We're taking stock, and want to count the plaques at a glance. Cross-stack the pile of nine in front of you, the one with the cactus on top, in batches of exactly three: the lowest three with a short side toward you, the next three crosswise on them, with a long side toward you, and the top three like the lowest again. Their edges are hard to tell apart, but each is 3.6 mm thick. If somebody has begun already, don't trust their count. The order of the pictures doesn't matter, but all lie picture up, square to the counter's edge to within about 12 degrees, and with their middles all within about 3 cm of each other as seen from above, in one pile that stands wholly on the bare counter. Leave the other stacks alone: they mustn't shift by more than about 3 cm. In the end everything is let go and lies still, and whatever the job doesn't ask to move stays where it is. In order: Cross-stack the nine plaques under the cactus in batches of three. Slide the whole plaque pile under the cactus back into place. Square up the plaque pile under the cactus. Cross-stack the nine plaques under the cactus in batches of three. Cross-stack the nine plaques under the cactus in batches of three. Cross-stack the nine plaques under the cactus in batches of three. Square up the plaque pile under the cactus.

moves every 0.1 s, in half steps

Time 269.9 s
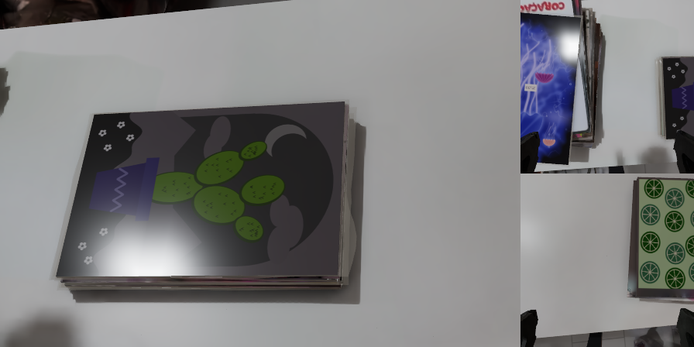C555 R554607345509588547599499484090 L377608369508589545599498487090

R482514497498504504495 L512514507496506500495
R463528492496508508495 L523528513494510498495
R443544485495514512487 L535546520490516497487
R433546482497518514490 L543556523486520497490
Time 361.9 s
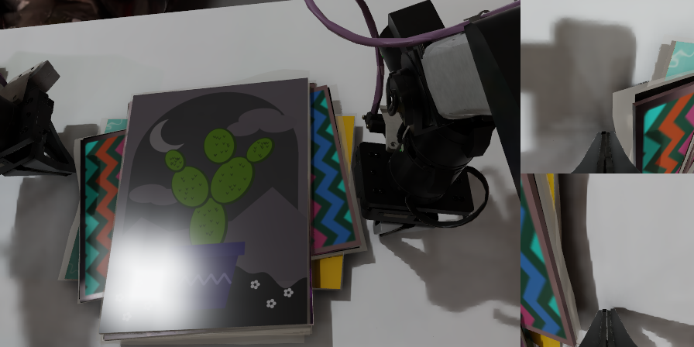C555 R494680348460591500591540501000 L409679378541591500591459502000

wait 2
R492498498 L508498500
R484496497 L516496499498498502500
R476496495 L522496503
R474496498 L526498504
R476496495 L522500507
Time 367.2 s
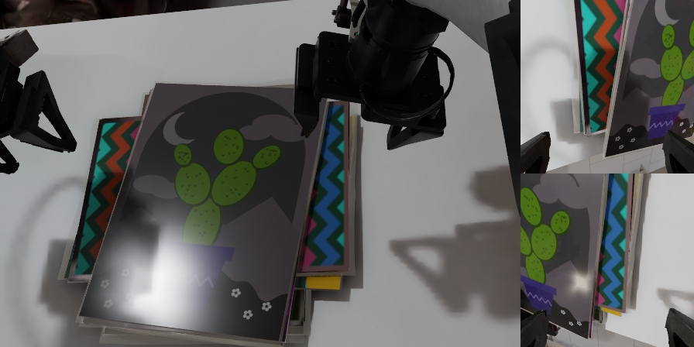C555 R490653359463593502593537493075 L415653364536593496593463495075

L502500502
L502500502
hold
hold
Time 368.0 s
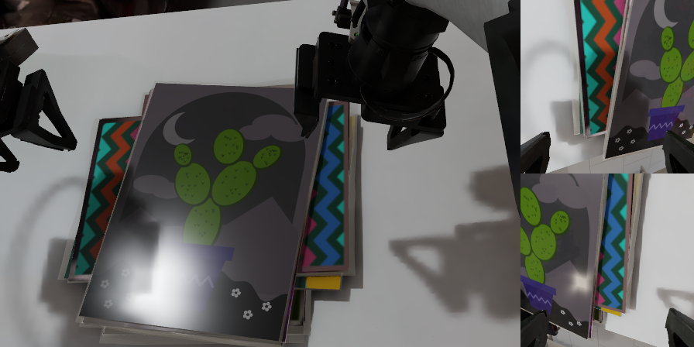C555 R490653359463593502593537493075 L415653364537593497593463494075

hold
hold
hold
hold
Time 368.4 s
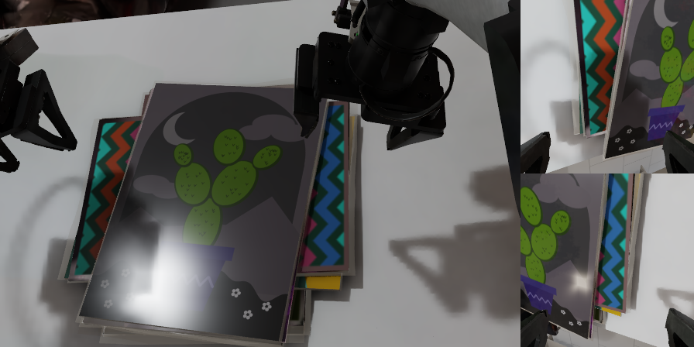C555 R490653359463593502593537493075 L415653364537593497593463495075

hold
hold
hold
hold
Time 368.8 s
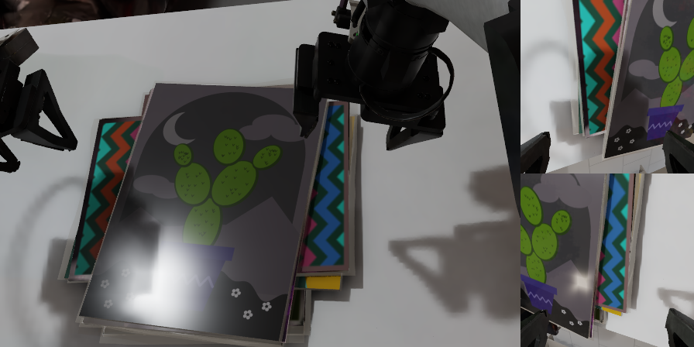C555 R490653358463593502593537493075 L415653364537593497593463495075

done
